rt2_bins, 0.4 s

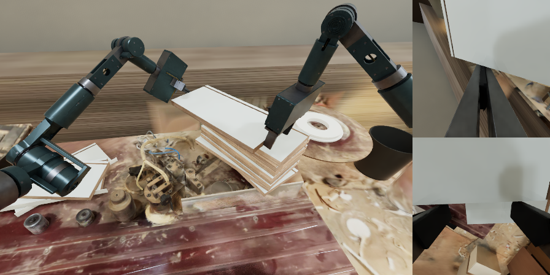R 529 -198 337, 11 10 -99, 69 -72 0, 80. L 802 78 335, 46 -56 -69, -48 49 -72, 0. Base. Camera 105 -1 684, 77 0 -64, 1 -100 0

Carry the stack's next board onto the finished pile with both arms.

0 128 128 128 128 128 128 0 128 128 128 128 128 128 255 128 143 135
